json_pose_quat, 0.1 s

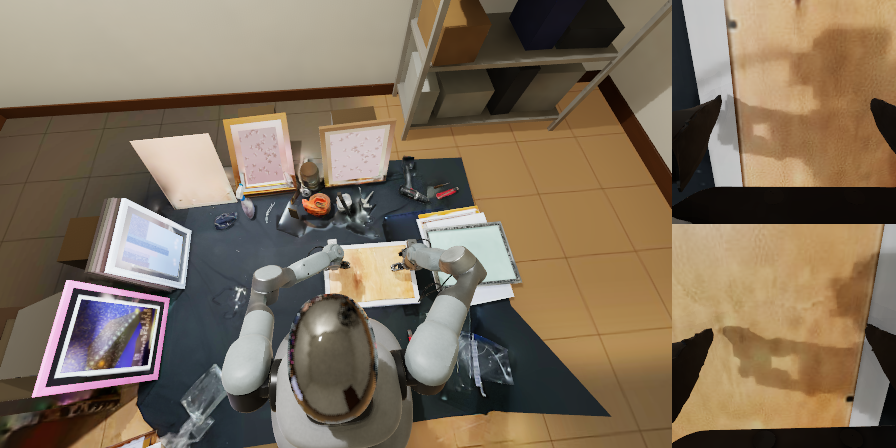R 400 -366 31, 0 7 -100, 0 -100 -7, 92. L 429 -17 38, 0 -4 -100, 0 -100 4, 92. Camera 60 -11 1523, 39 -2 -92, -7 -100 -1
{"right": {"position": [0.400, -0.366, 0.031], "rotation": [0.033, -0.999, 0.002, 0.001], "gripper": 0.092}, "left": {"position": [0.429, -0.017, 0.038], "rotation": [0.018, 1.000, 0.002, 0.001], "gripper": 0.092}}

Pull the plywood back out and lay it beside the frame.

{"right": {"position": [0.404, -0.362, 0.031], "rotation": [0.028, -1.000, 0.003, -0.003]}, "left": {"position": [0.425, -0.017, 0.031], "rotation": [0.016, 1.000, 0.001, 0.001]}}
